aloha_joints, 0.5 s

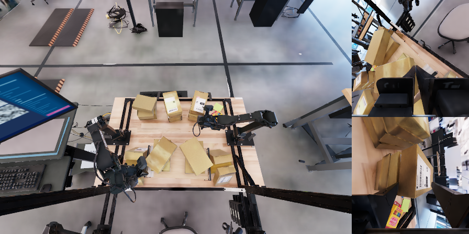R joints -3 75 46 -30 53 -20, 153 -183 182, 81 27 -52, 57 -12 82, 73. L joints -57 93 92 -60 -33 3, -276 178 272, -7 -68 -73, -64 60 -49, 0. Camera -302 8 1051, 43 1 -90, 0 -100 -1
[-1.002, 1.620, 1.608, -1.042, -0.580, 0.044, 0.00, -0.045, 1.310, 0.808, -0.528, 0.918, -0.353, 0.91]

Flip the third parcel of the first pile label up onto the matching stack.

[-1.002, 1.620, 1.608, -1.042, -0.580, 0.044, 0.00, 0.132, 1.355, 0.923, -0.821, 0.990, -0.074, 0.91]
